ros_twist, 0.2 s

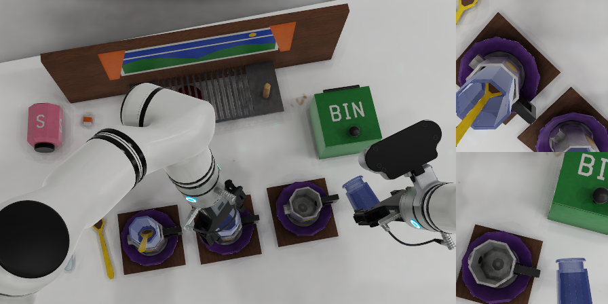R 306 -205 80, 23 7 -97, 29 -96 0, 57. L 322 29 73, -18 -18 -97, 71 -70 -1, 53. Camera 174 51 929, 29 -5 -96, -16 -99 0

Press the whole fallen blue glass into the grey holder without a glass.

right_twist: {linear: {x: 0.000, y: 0.000, z: 0.000}, angular: {x: 0.00, y: 0.00, z: 0.00}}
right_gripper: {position: 0.057}
left_twist: {linear: {x: 0.000, y: 0.000, z: 0.000}, angular: {x: 0.00, y: 0.00, z: 0.00}}
left_gripper: {position: 0.052}
